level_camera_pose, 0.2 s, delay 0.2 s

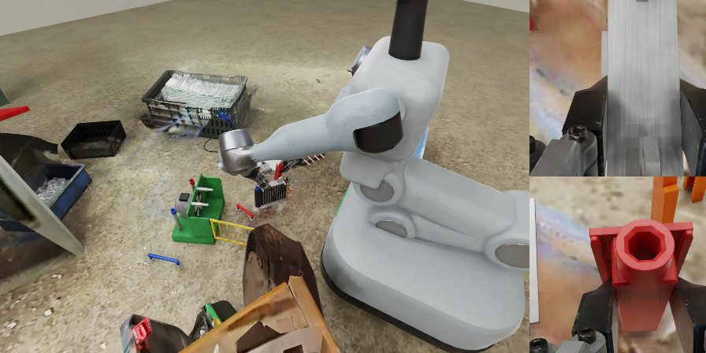R 78 999 1033, -76 63 -18, -23 0 97, 26. L 24 982 899, 53 82 21, 37 0 -93, 29. Camera 1090, 0 71 70, 100 0 0
R519750508424563482477500597026 L506745475553582521537500407029

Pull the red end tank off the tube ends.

R518751509424563483478500597000 L506745475553582521537500407000
